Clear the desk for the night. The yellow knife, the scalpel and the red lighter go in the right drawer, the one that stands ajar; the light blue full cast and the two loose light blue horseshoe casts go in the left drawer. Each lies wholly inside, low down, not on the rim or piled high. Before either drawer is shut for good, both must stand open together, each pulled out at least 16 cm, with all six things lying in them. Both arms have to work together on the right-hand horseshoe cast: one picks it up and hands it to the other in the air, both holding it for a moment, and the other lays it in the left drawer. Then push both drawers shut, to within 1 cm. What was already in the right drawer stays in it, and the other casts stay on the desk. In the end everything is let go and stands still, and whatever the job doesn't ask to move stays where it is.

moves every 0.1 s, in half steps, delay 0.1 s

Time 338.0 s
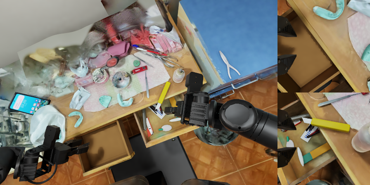C577 R507682257474596501594526479041e589585215 L401686220519598509594484471041e330585168

R488500524499506492500 L481496529501510504500
R488500524499506492500 L483498529501510506500
R488500520499506494500 L483498525501510506500e506476532
R490502523499506494500 L486498524501510504500
R491502525499506492500 L483498525501510504500
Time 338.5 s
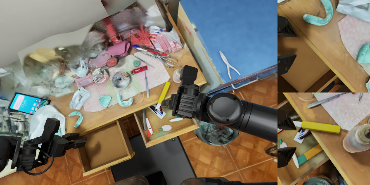C577 R505683263480598501594519473041e587587225 L397685226516598508592488462041e331580176

R489502525500506490500 L483498527501510504500
R489502525499506492500 L483498527503510505500
R489500525499506492500 L483498525503510505500
R491500525499508492500 L486498524501510504500
R490500523499506494500 L488498524501508504500
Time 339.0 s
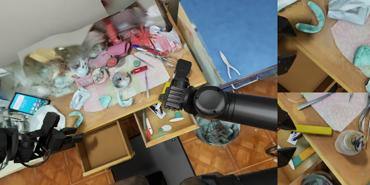C577 R502683269488599502594512467041e583589236 L393685232513599508588492453041e332577181

R496502513 L491498515501504504500
R496502513501502496500 L492498511502506502500
R498502514499504494500 L492498513500506502500
R496500513499504494500 L491498517502506502500
R495500515501504496500 L491498515502506502500
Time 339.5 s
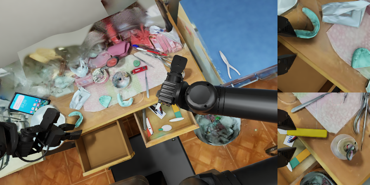C577 R501683272493600502593507464041e580590242 L391685236511599508586495449041e334575184

R496500513501504496500 L492500513500504502500
R496500511499504496500 L494500513502504502500
R496500509 L494500511502504502500
R498500510501504496500 L497500506500504502500
R498500510 L495500507
